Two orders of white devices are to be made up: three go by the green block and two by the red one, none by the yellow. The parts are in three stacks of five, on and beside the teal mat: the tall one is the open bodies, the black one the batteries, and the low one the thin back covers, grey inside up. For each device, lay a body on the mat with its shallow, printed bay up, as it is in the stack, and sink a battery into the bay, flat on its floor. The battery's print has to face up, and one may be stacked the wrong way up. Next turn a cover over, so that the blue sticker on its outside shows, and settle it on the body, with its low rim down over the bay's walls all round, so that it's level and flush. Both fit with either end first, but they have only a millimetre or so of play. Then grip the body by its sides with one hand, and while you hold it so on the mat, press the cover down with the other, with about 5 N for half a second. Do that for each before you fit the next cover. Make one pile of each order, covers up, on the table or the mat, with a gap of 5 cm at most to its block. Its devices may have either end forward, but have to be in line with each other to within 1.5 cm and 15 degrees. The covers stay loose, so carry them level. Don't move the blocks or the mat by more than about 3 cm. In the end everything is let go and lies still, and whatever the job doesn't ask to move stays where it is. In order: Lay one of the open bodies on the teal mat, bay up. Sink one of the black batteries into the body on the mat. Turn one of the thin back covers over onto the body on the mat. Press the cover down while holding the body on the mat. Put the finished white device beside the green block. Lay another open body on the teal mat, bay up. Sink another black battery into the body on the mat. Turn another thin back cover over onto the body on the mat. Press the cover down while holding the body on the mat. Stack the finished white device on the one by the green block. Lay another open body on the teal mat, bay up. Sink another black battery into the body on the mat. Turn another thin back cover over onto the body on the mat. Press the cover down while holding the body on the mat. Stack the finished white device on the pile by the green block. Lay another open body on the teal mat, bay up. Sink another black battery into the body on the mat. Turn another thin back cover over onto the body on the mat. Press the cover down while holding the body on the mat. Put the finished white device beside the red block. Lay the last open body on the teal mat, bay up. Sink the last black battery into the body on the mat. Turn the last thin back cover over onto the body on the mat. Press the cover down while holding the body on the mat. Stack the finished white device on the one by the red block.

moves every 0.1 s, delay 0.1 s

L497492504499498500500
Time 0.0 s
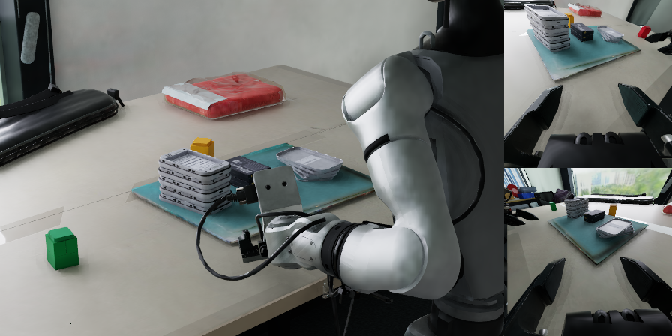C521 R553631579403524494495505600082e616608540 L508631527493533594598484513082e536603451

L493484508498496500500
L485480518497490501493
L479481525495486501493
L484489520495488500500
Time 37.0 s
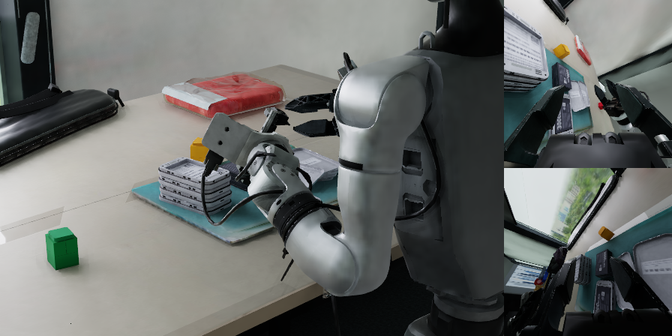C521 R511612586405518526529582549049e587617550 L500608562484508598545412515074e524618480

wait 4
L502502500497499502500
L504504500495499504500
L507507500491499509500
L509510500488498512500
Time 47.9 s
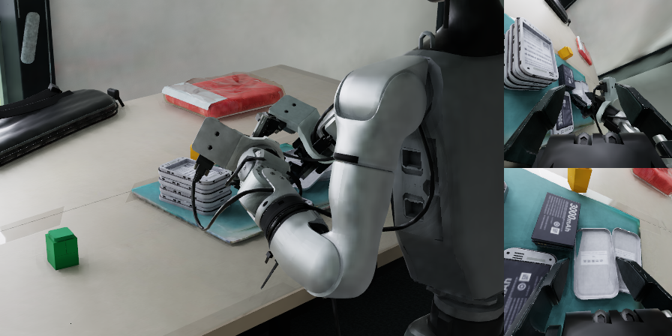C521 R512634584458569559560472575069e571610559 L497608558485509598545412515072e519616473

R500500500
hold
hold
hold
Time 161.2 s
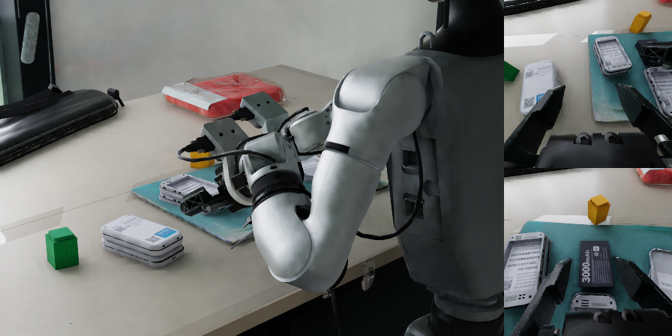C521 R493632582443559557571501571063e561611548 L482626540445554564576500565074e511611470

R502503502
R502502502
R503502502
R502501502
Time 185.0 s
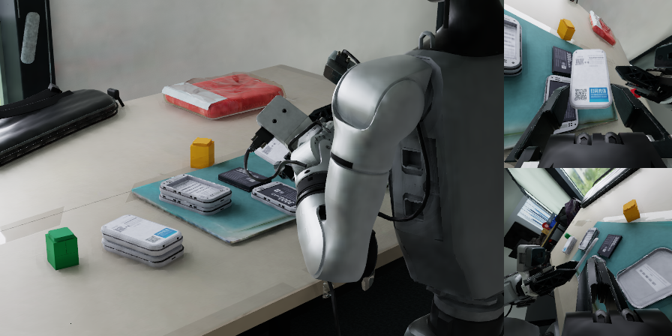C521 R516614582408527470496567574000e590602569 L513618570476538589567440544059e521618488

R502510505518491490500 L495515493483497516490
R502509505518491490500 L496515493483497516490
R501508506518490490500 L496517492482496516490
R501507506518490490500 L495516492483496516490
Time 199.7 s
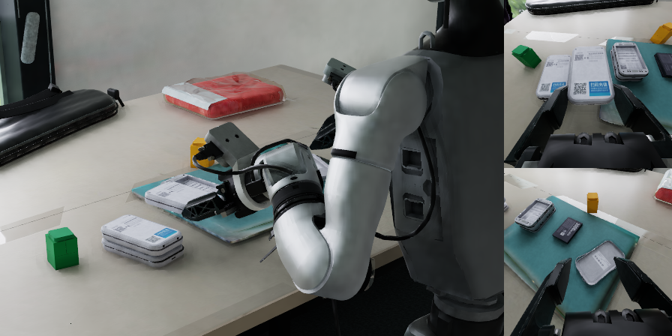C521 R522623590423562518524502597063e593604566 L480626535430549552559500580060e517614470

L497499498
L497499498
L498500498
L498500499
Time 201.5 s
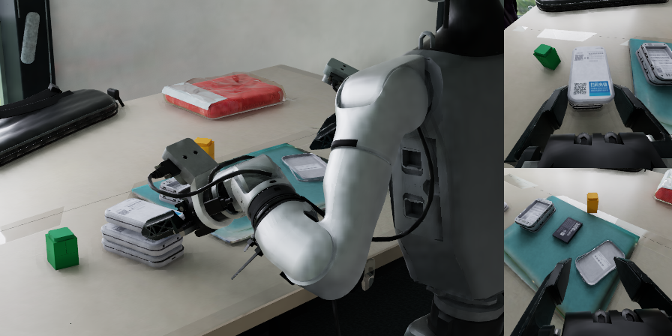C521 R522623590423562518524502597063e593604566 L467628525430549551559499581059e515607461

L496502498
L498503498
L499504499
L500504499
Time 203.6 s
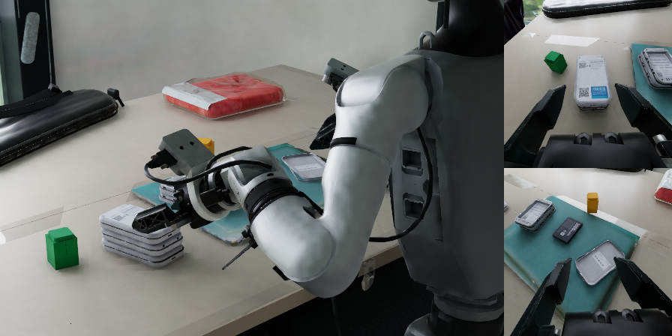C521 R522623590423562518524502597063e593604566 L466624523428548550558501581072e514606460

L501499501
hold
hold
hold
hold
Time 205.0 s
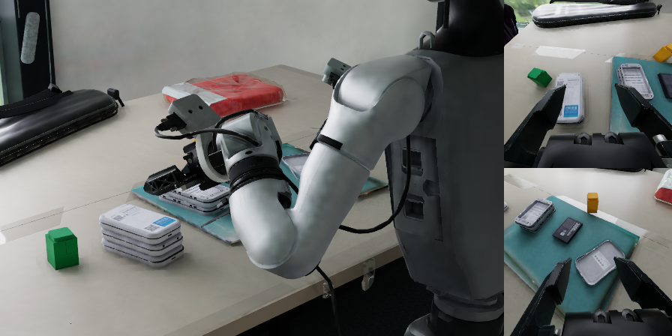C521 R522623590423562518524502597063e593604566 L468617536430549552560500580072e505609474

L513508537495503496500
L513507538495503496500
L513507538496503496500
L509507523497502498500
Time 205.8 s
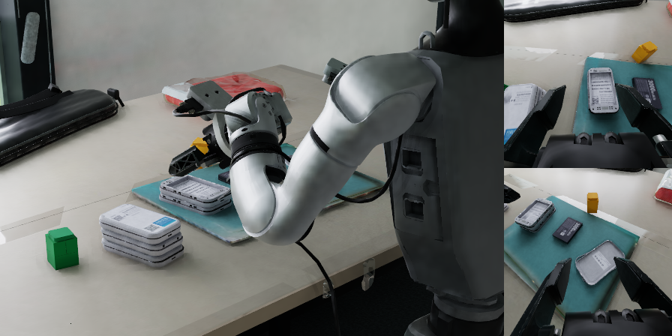C521 R522623590423562518524502597063e593604566 L475620559436556552563500577072e503609496

L504504516
L504504512
L503505509
L503506507500502500500
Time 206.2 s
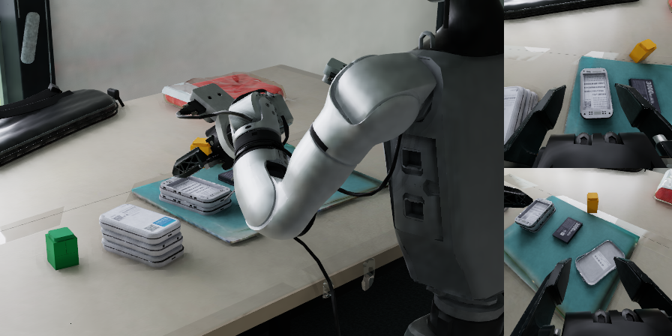C521 R522623590423562518524502597063e593604566 L476622563437557552563500577072e504609499

L503507506
L503507506
L502506505
L502503505
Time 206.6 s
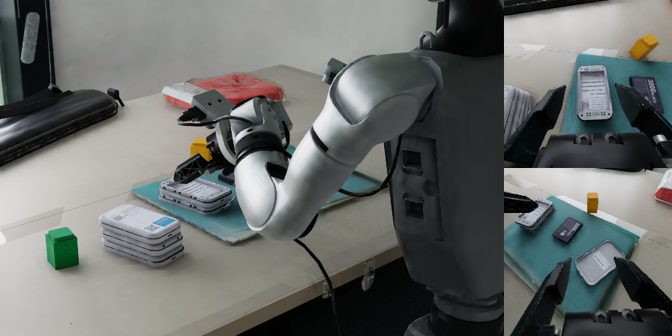C521 R522623590423562518524502597063e593604566 L476625564438558552564500577072e504609499

L502500504
L502499504
L503498504
L503498504
L503498504
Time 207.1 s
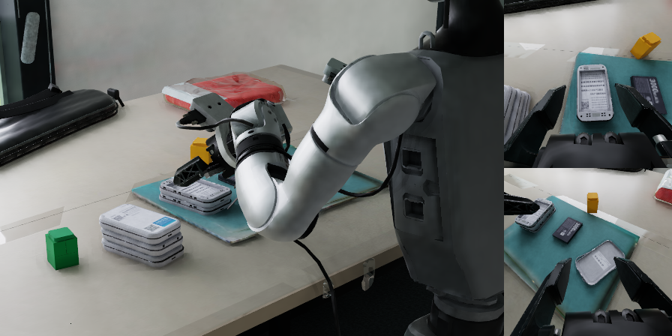C521 R522623590423562518524502597063e593604566 L476626564438558552564500577072e504609499

L502498504
L501498503
L500499501
hold
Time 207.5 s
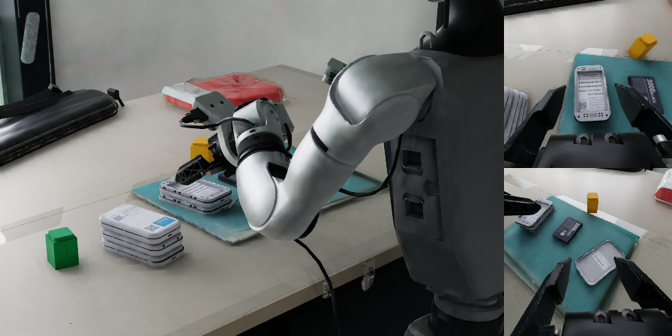C521 R522623590423562518524502597063e593604566 L477626565438558553565500576072e504609499

hold
L498507503500499500500
L495515505501498501500
L496521504
L498522502
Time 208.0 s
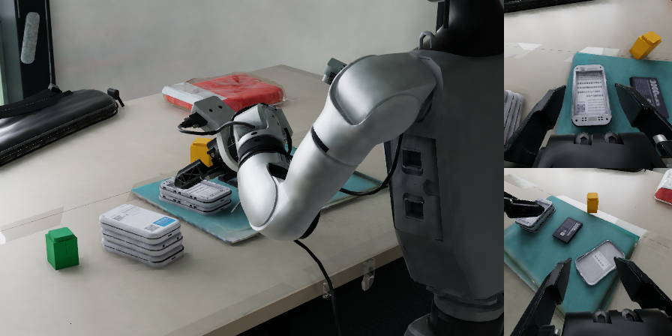C521 R522623590423562518524502597063e593604566 L476629566437557552564500577072e505610499

L500515500
L500509500
L500504500
L500502499
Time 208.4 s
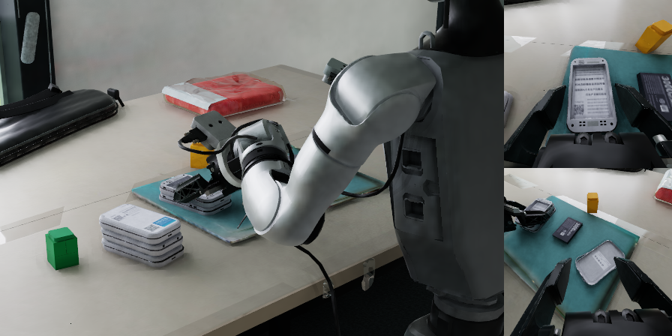C521 R522623590423562518524502597063e593604566 L476633566436557552563500577072e506611498

L500501499499500499476
L500501499499500499476
L501501500500500499487
L500501500500500500490
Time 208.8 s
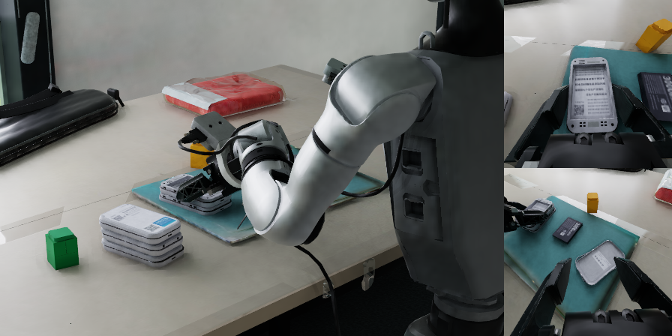C521 R522623590423562518524502597063e593604566 L476633566436557552563500577060e506611498

L500501499500500500490
L500501499500500499490
L500497499
L500494499
L509488500
L517483501500502501490
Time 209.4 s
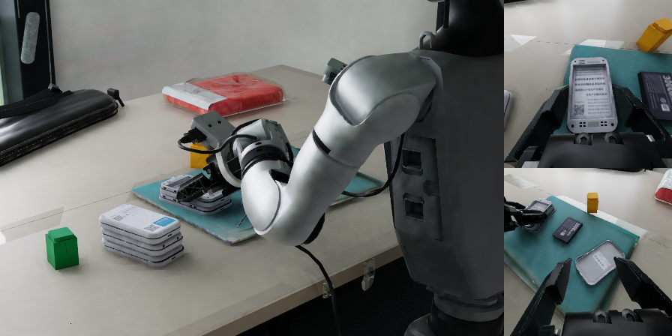C521 R522623590423562518524502597063e593604566 L476633566437558551563500578060e506611498

L529485502501505501490
L537491502501507500490
L532496502501506500490
L534497502501506501490
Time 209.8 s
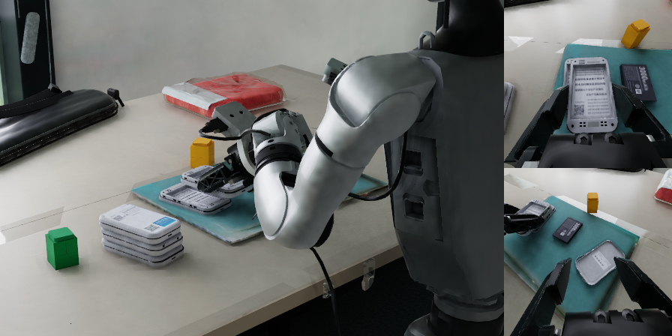C521 R522623590423562518524502597063e593604566 L485629566439558554566500575060e509612499

L538498501500506501490
L534498501500506501490
L533497501500506501490
L537498500500506501490
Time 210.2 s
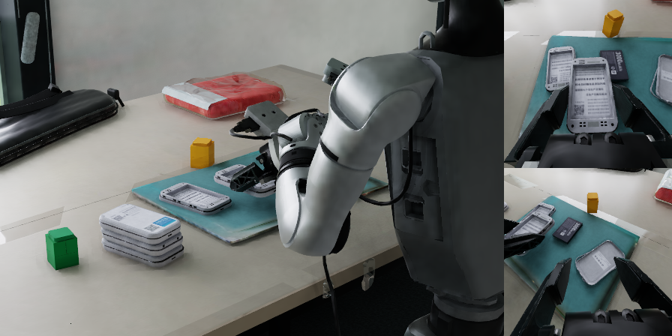C521 R522623590423562518524502597063e593604566 L497629566443558558571500571060e515615499

L533499500501505501490e524507501
L529506501501505502490e523507497
L527512503500505502490
L518516505500504502490
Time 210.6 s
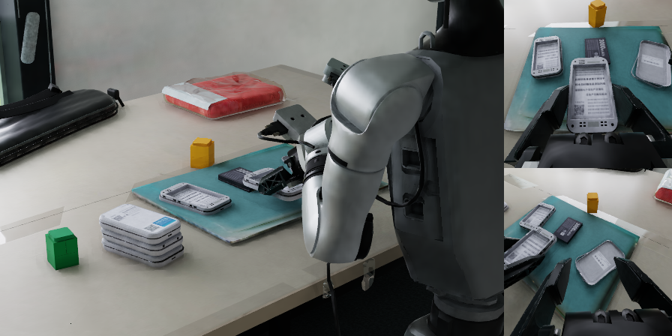C521 R522623590423562518524502597063e593604566 L507631565446558560574500567060e521617498

L509518506
L502514504
L502510502
L503505501
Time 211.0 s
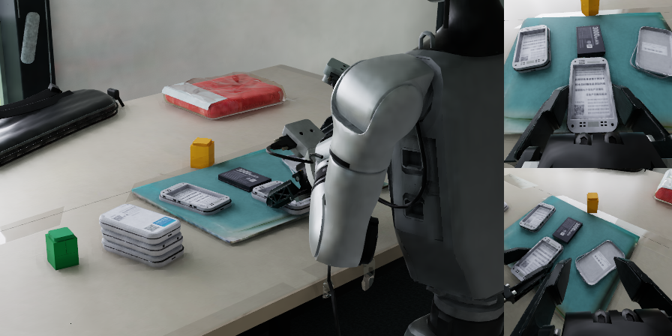C521 R522623590423562518524502597063e593604566 L510636567446558561575501566060e522617497

L503503500
L504502500500501501516
L504502500500501500516
L504502499500501500511
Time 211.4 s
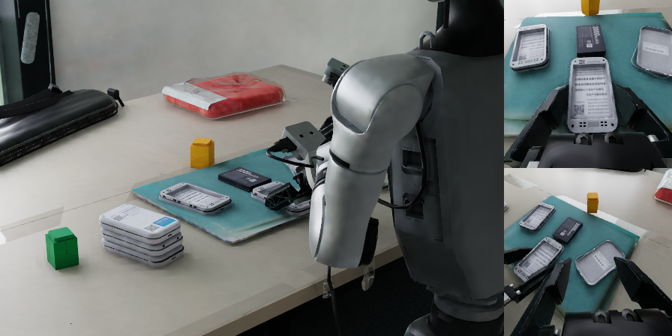C521 R522623590423562518524502597063e593604566 L509637567446557561575500566068e522618497

L504502500
L504501500
L503501500
L503502500
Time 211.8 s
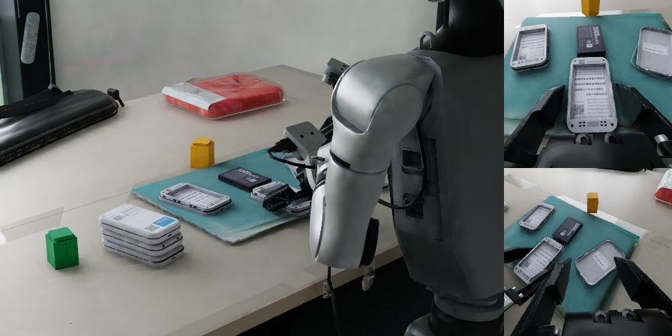C521 R522623590423562518524502597063e593604566 L510637567446557562575500566074e522618496

L502497499
L502492499
L500483500
L499475501
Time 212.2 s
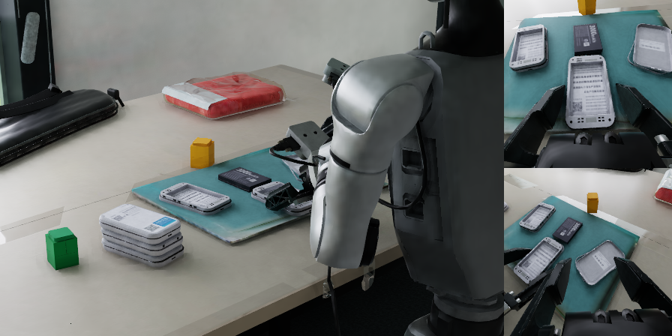C521 R522623590423562518524502597063e593604566 L511636566447558562577502564074e523618497

L491469496
L486467489e505499508
R496501499500502500500 L477474481502499501500e502501498
R492502498500504500500 L470483475
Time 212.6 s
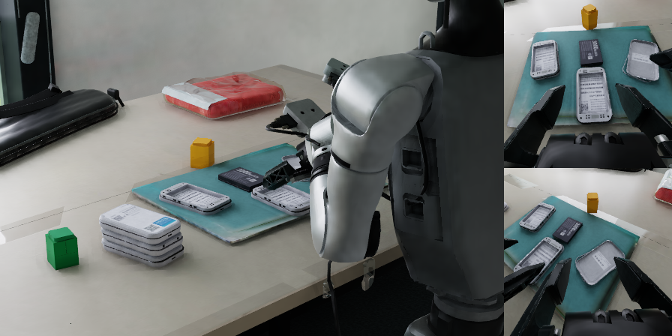C521 R522623590423562518525502597063e592605566 L509627565447558562577501564074e523617499

R490502498500505500500 L467489472
R487502497501507500500 L469490474
R484503496501509500500 L469491474503499500500
R481503495501511500500 L468491473503499500500
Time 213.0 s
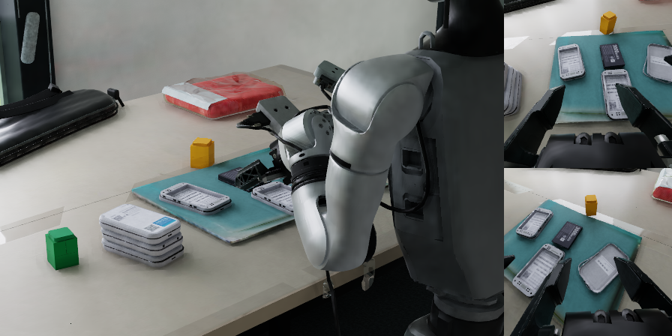C521 R517623589424561524532503595063e587608564 L498624555446557562576502564074e520617493

R478504495502513499500 L468491473504499500500
R475506494502515499500e466508484 L468492473504499500500e476488463
R478506495502512498500e473504487 L473493478503499500500e479487465
R475505493501513499500 L478492484504498500500
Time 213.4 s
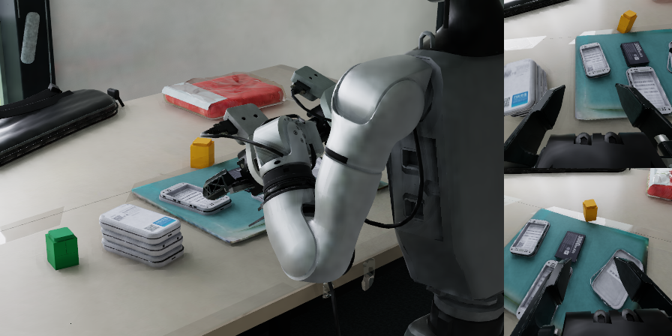C521 R509625587429561536547502588063e576612558 L488623544446557562577503564074e513615482

R472503491501513500500 L483493489505498499500
R476503493502512500500 L483494489504498501500
R480502495503510500500 L486493493503497502500
R482501496503508500500 L489493497502497502500
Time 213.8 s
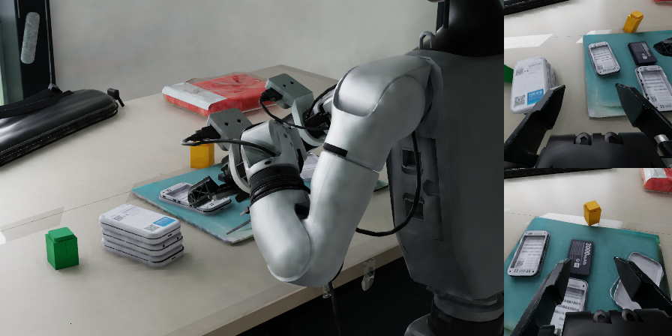C521 R502627585436561547561502579063e566612551 L484623540448556564578500563074e510613475

R482500494502506501500 L492494499502497501500
R485499495502505501500 L493495499502498501500
R490498495502503501500e493497498 L494496498501498501500e496497497
R490497495 L493496498501497501500
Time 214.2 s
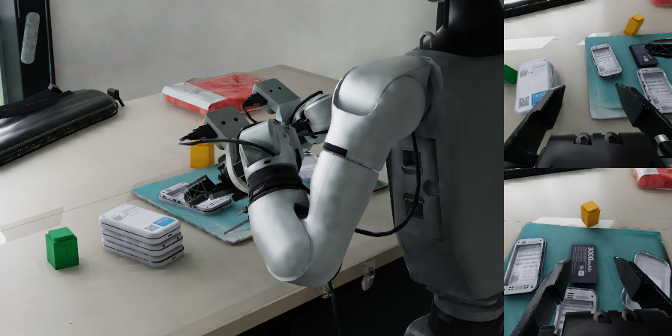C521 R498628584441561553568501573063e562612548 L483623540448556565577499563074e510612474

R489498493502500501500 L495497499
R491498494e496498499 L499498500e499499499
R490499493502500501500
R492497494e498498501 Le499499498
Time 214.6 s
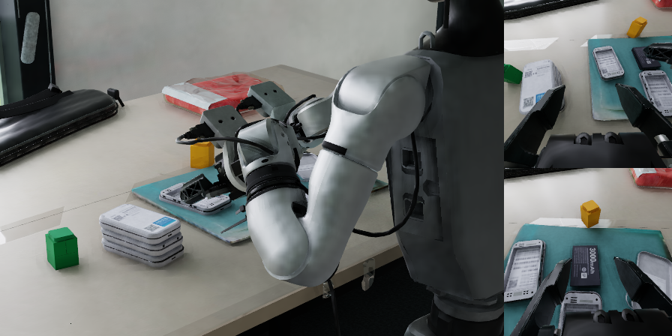C521 R496629584444561556571500571063e561611548 L482622540446555564576499565074e509612474

R491499494502500501500
R489499493
R491499493
R492496494
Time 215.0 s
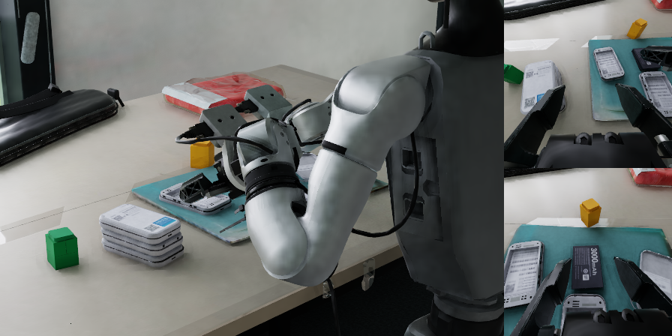C521 R495631584445561558572500569063e560611548 L482621540446555564576499565074e509611474

R493494494
R494495494
R494495494
R494495495
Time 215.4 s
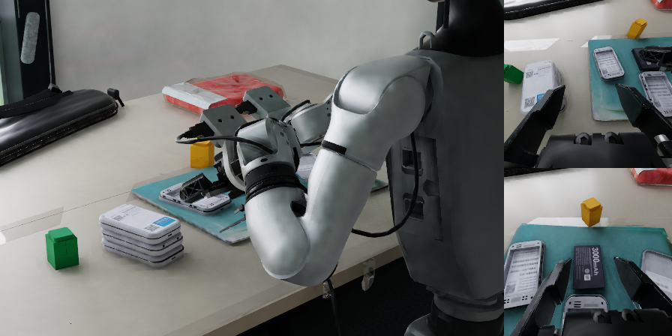C521 R495631584445561557573500569063e560611548 L482621540446555564576499565074e509611474

R495495496
R497496498
R499498499
hold
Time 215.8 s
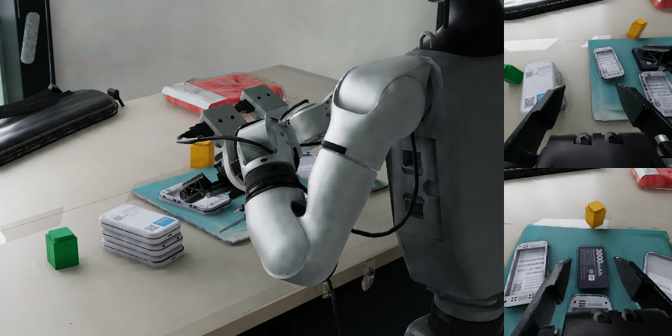C521 R494630583444560557571500570063e560611548 L482622540446555564576499565074e509611474

hold
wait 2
R501505500
R501510499
R502515500
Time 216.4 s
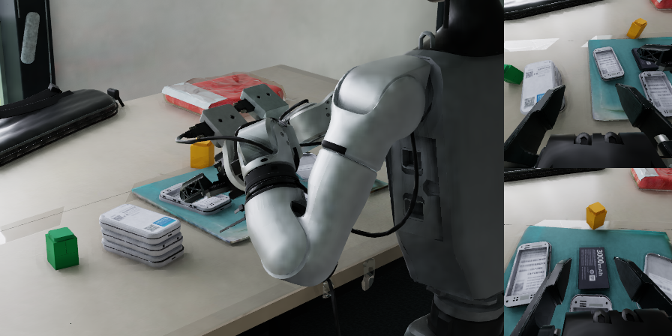C521 R493630582443559557571500571063e560611548 L482621540446555564576499565074e509611474

R503517501
R503512501
R502507501
R502504501
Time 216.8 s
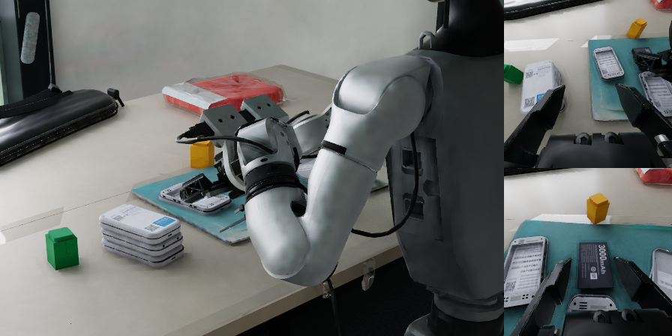C521 R493633582443559557571500571063e561612547 L482621540446555564576499565074e509611474

R502504501
R502503501
R502503501
R502503501
R502502500
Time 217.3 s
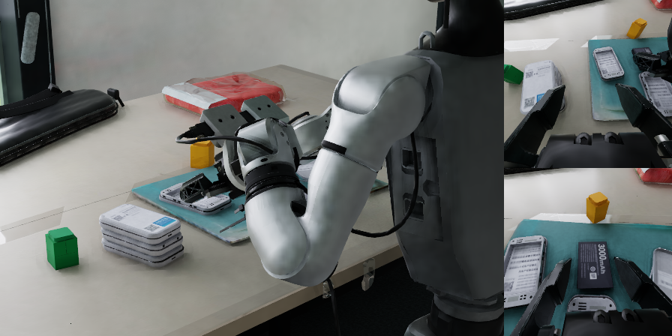C521 R494634582443559557571500570063e561612547 L482621540446555564576499565074e509611474

R501501500500500500474
R500500500500500500474
R500500500500500500486
R500500500500500500491
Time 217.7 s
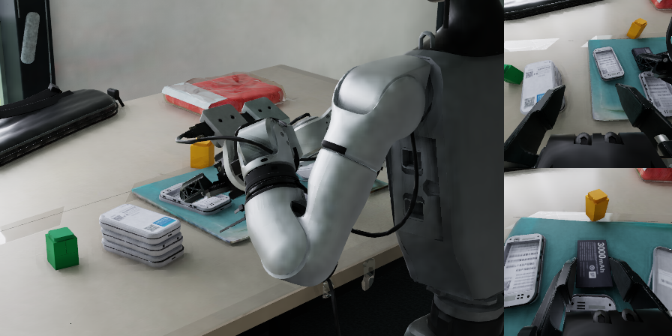C521 R494635582443560557571500570047e561612547 L482621540446555564576499565074e509611474

R500499500500500500491
R500500500500500500491
R500496500
R500493500
R500494500e499498503 Le500500499
R503487495
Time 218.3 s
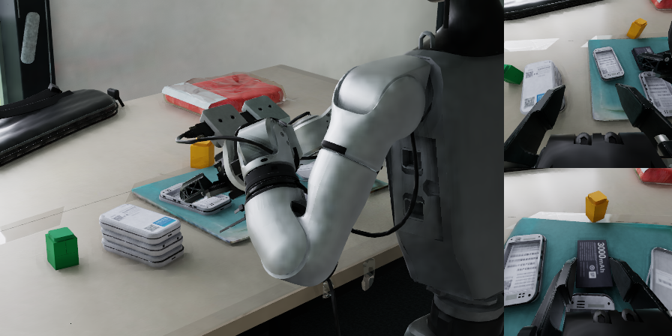C521 R494634582444559558571499570047e561612547 L482621540446555564576499565074e509611473

R503489495e501500501 Le500500499
R505483490
R504491493e501500501 Le501500500
R503494495e501500503 Le501500500
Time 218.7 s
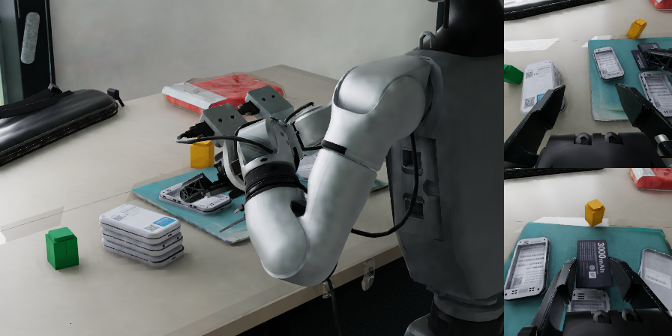C521 R495630581444559558571499570047e562612548 L482621540446554564576499565074e509611473

R511499488500501499490
R509498488e507505496 Le501500500
R516497480500501500490
R518497479
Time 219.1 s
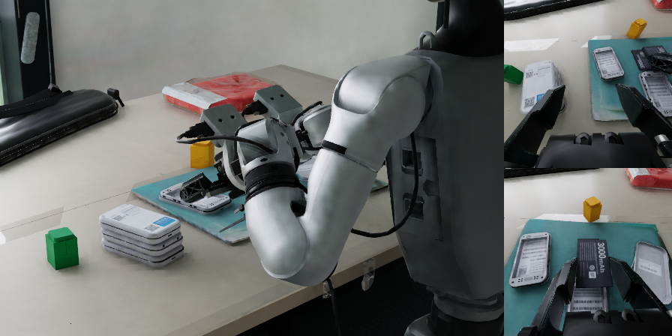C521 R499628578445559559573498569047e564613546 L482621540446555564576500565074e509611473

R513498484e509507492 Le501500500
R509497483501500500490
R505500488e505503497 Le500500499
R508501485
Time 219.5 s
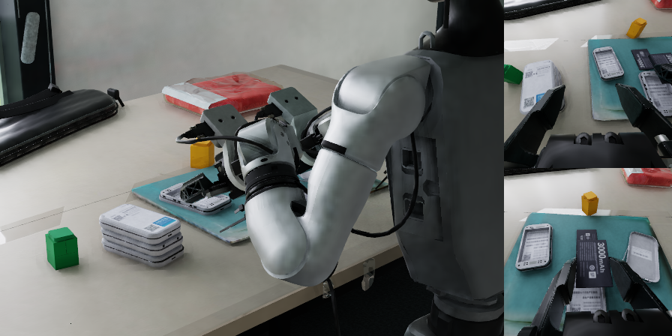C521 R504628573447559561574497568047e567616543 L482622540446555564576499565074e509611473

R504500490e505502499 Le500500499
R506501488
R504501492e504501499 Le500500499
R502501494e503500502 Le500500499
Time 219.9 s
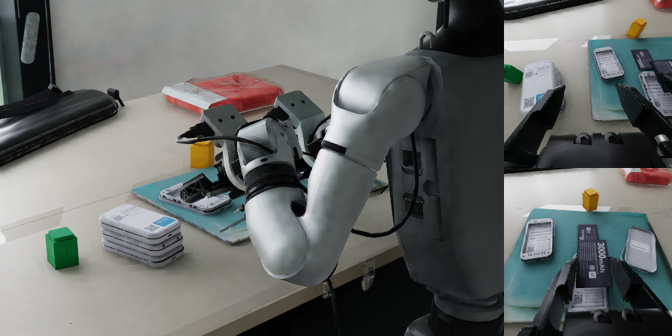C521 R507628570447559561574497567047e569617542 L482621540446555564576499565074e509611473

R503501493499501500490
R502501494e502501500 Le501500500
R504501492
R503501494e503501499 Le500500500
